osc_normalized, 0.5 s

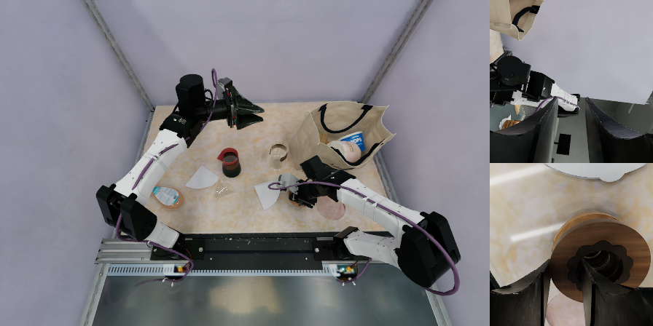R 182 -172 54, 14 40 -90, 97 -25 4, 32. L 315 0 406, 23 -97 -9, 7 -8 99, 29. Camera -106 20 854, 50 3 -87, 1 -100 -3

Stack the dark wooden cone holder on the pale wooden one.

[-0.011, -0.004, -0.033, -0.020, 0.041, 0.009, 1.00, 0.000, 0.000, 0.000, 0.000, 0.000, 0.000, 0.31]
